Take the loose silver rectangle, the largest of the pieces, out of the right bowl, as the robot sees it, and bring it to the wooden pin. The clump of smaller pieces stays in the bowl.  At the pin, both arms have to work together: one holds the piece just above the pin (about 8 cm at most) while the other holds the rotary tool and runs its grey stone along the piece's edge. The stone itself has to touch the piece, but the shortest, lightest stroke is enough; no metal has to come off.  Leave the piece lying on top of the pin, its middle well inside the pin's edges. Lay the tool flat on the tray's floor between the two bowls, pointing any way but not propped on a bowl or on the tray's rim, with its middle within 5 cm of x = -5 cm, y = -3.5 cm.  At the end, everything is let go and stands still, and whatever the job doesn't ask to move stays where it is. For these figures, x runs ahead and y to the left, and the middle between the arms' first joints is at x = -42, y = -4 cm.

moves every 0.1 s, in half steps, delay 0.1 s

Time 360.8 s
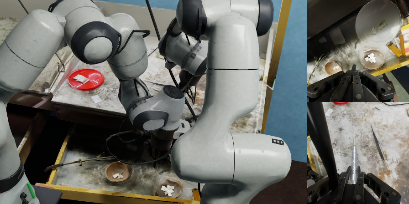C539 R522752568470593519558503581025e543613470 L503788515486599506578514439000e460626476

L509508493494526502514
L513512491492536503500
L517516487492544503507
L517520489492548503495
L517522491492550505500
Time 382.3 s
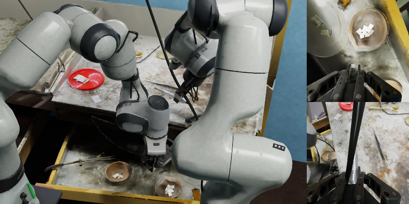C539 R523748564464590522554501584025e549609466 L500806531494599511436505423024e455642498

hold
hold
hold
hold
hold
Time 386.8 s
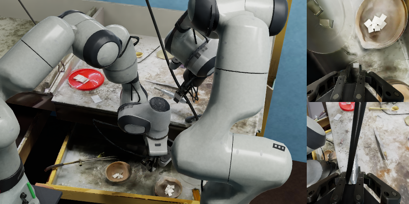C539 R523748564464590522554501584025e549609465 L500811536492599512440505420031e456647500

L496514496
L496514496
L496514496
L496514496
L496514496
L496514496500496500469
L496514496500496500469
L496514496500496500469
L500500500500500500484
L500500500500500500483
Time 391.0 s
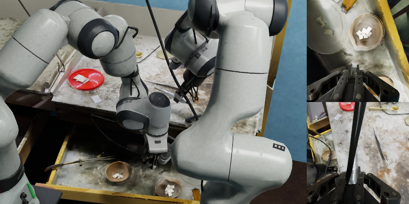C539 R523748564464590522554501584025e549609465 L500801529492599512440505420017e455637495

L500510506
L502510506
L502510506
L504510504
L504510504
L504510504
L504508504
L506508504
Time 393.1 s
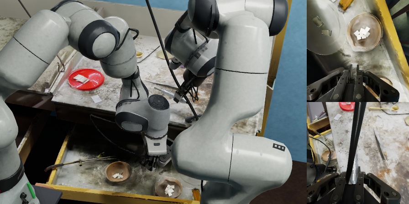C539 R523748564464590522554501584025e549609465 L499802526492599512440505420017e455636495

L445396455500498496490
L438386467498498494490
L435380481499496492490
L432378492497496490490
L444404495497496490490
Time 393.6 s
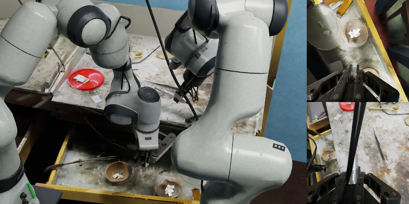C539 R523748564464590522554501584025e549609465 L492789522495599512441507419017e450624490

R501502488 L444406497497498490490
R500502474 L446406498497500490490
R500502474 L459422491497504492490
R500500450 L460414501497504490490
R502496432 L461408511497502490490
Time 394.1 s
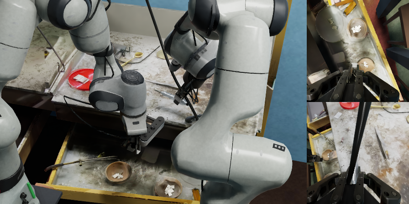C539 R523749562464591522554501584025e549609465 L485776524500599512445510417017e438612489

R501490438 L467422507497502492490
R504484424 L470420524497500492490
R505480416 L475420536497500492490
R504478430 L480436526496500496490
R504480422 L483438539498500496490
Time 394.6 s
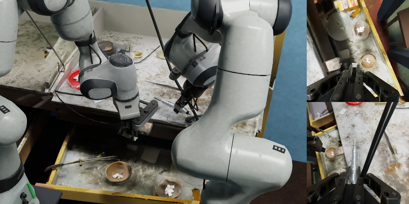C539 R522752552464591522554501584025e550607462 L483764530507599510446513416017e427606489

R503482418 L488442547
R503482434 L493452534
R504490430 L502452546498502500490
R504496432 L508454551498500498490
R503496442 L509460543
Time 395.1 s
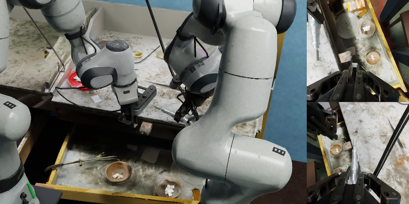C539 R523753540464591522554501584025e551603458 L483757540510599511448514416017e420603490

R503500444 L515468533
R502500452 L520478520
R502500456 L525486510
R501498464 L526490506494504500490
R496498476 L524498500494502500490
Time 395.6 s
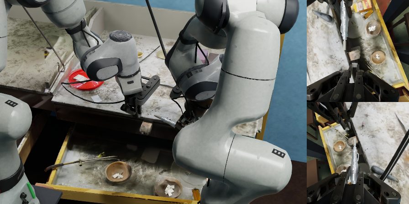C539 R523756531464591522554501584025e552603457 L486753547511599512449516416017e419603490

R493496485 L522504496494504500490
R489496493 L523510492494502500490
R486498495 L525512490494502502490
R486502495 L527512490494502502490
R486506495 L527510492494502502490
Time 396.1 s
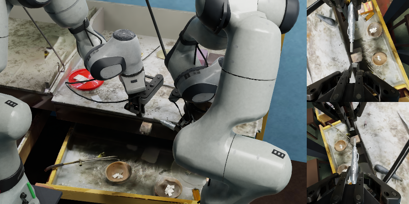C539 R522757529464591522554501584025e552603457 L489753547512599512448516416017e419604491

R488506497 L519508493
R492504499 L512506495
R494500502 L506506495
R496498504 L504504494
R496496504 L504504494
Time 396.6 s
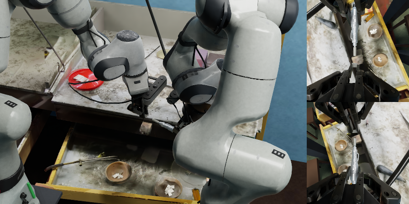C539 R521758528464591522554501584025e552603458 L492753547512599511447516417017e421605492

R496496504 L504504494
R496496506 L504502494
R496496506 L504502496
R498496506
R498496504
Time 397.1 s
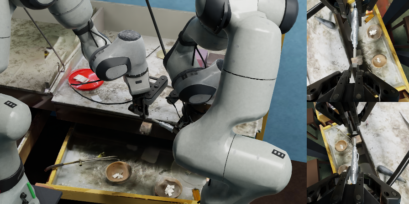C539 R521758528464591522554501584025e552603458 L492754546511599509448514416017e421605492

hold
hold
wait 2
R496500500
R492502501
R486504501
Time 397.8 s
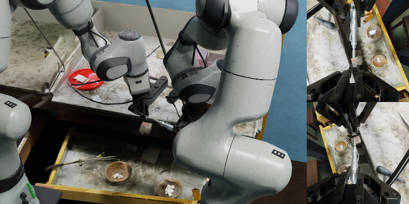C539 R520757529464590523554501584025e552603458 L492754546511599509447513416017e421605492

R480506502
R480508504
R479510506
R483512509
R487512509
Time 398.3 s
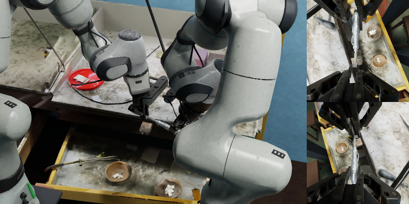C539 R517757529462590523554501584025e552603458 L492754546511599509448513416017e421605492

R491510507
R495510508
R497508508
R499506508
R501506510
R503506512
R505506514
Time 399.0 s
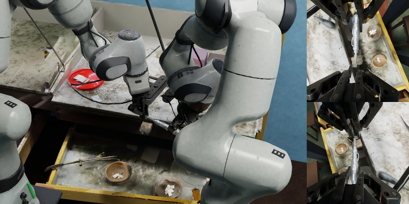C539 R516757530462590523554501584025e552604459 L492754546511599509448513416017e421605492

R505506514
R503506512
R499508510
R497508508
R496508506
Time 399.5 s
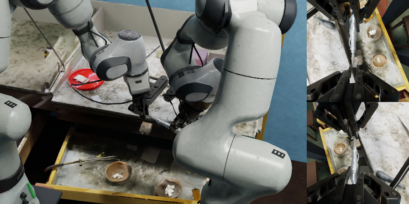C539 R518757531463590524554500584025e552604459 L492754546511599509448513416017e421605492

R496508506
R496508506
R494506503
R494506502
R496502502
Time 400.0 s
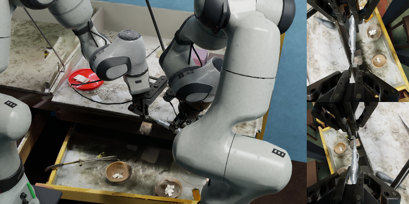C539 R518758532464590523554500584025e551605460 L492754546511599509448513416017e421605492

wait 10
R502498500 L502500498
R506498497 L500500498
R513498491 L500500500
R521496488 L498500500
R530494480 L496500502
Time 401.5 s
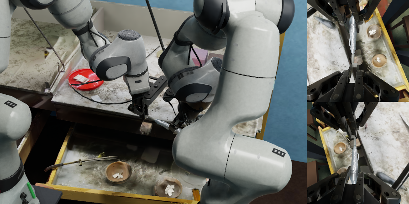C539 R517758532464590522554501584025e551605460 L492754546511599509448513416017e421605492

R538490475 L494500503
R543486467 L490512503504492502490
R545482462 L486524503506482504490
R539482459 L484538501507474509490
R531482460 L484546501509470509490
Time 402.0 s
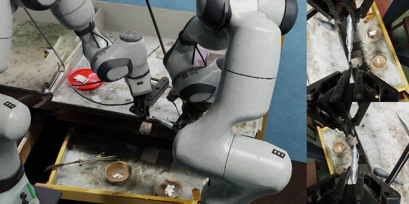C539 R521758532464590523555501583025e553605459 L493755545510599510450514415017e423605491

R523484464 L486538505507476507490
R519486465502494500490 L485538511505480506490
R517486467502494500490 L483534517505482506490
R516486471 L482532525505482506490
R513488483 L484526527506486504490
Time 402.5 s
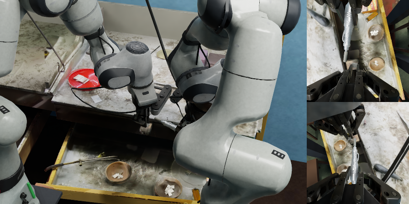C539 R524757529463590522554501584025e553603457 L493760541505599513459514410017e430607489

R505490492 L488526527504490502490
R498494500 L488526529504492502490
R494500503 L488524529504494502490
R494504503 L486526529504494502490
R498506504 L488526529504494502490
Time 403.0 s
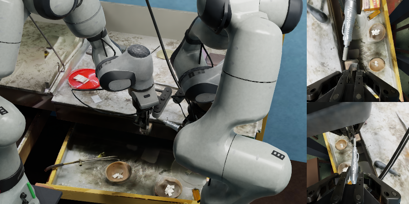C539 R525755527463590523553500585025e553601454 L493763542503599514462514409017e432609490

R500506504 L488524527504494502490
R502506504 L488518527504494502490
R502506504 L488514525504496500490
R500506504 L488512525504496500490
R500506504 L488510525504496500490
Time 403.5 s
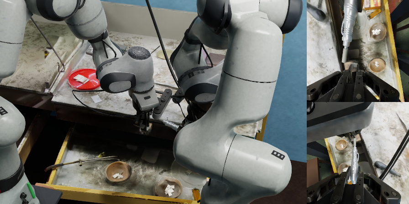C539 R525755527463590523553500585025e553601454 L493764542503599514462514409017e433610491

R502506504 L486512525504494502490
R500506504 L488510521
R502506504 L493508515
R502506506 L500506506
R502504506
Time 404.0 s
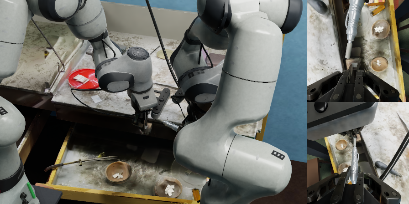C539 R525755527463590523553501585025e553601454 L491766545502599516464515408017e433611492

R502502506
R502502504
hold
hold
hold
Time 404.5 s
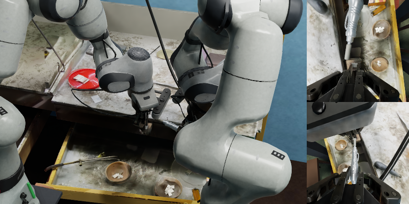C539 R525756527463590523553501585025e553602455 L491766545502599516464515408017e433611492

hold
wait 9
L498498500500500500514
L498496500500500500507
L498496500500500500509
L498496500
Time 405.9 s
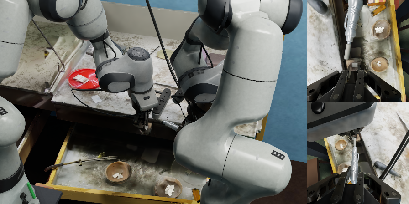C539 R525756527463590523553500585025e553602455 L491766545502599516464515408025e433611492

L496486498
L496478496
L486452495498502500500
L477426492
R492496495498506498490 L448416494492504497500
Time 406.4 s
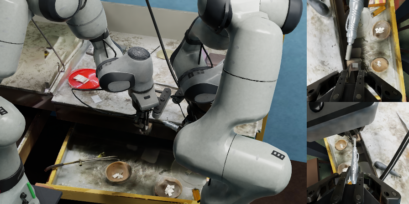C539 R525756527463590523553500585025e553602455 L492765545503599516464516408025e432610492

R485492493498512498490 L420412495488508497500
R479490490498514498490 L404422494486510497500
R465484485496522496490 L392430495486510497508
R455480480496528496490 L392436491486510497508
R452476476494534496490 L401440488484512497508
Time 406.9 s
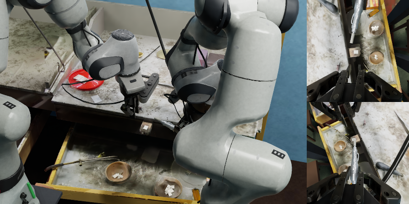C539 R522756527466591525560500580025e551602455 L481753547507599510462512408029e419602488

R450474474494536496490 L403440488484512497500
R452474474496536496490 L405438488486514497500
R458474478498536498490 L406438490486514497500
R459478485500534498490 L406438490486514497507
R462480493500534498490 L408438491486514495507
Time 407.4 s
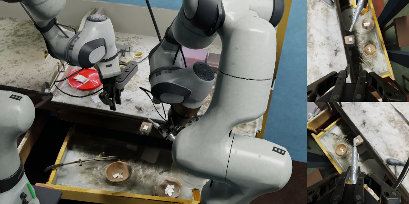C539 R512754520475593527576501565025e543601455 L464744549510600500457504410033e409596481

R466484499502534498490 L412438491486514495507
R466490497502536498490 L441452489490510495500
R474490500504528498490 L467466485494506496500
R470494496504532498490 L491478483498504496500
R467502489504538498490 L504486480498504496500
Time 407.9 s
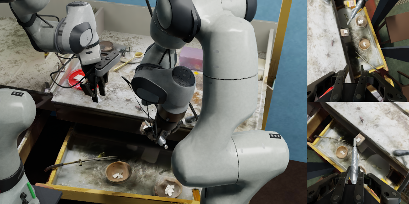C539 R505755516483594530589501546025e529602453 L451737550511599494453500412041e405593474

R465512483504546498490 L503488482498504496500
R463524481504548498490 L503488486
R462540479504548498490 L499488488
R467558483504550498490 L497488492
R475572488502552498490 L496492496
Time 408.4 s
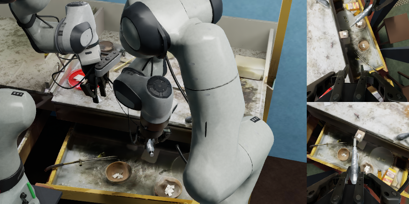C539 R496757508492594534598501519025e511604444 L452736548512599493452500413041e406592472

R482588499502552496490 L496496500
R486600505502554498490
R495588514504544496490
R504592524504538496490 L504504502
R507592533504534496490 L504504502
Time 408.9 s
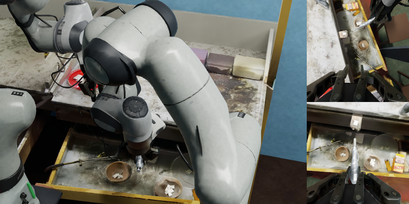C539 R490771503502594534600501492025e491616440 L451735547512599493451500413041e406591470

R509594537504532498490 L504504502
R509600541502530500490 L504504502
R509606539502526500490 L504504502
R511602539500524500490e459604533 L504504502
R517602543500520500490 L504504502
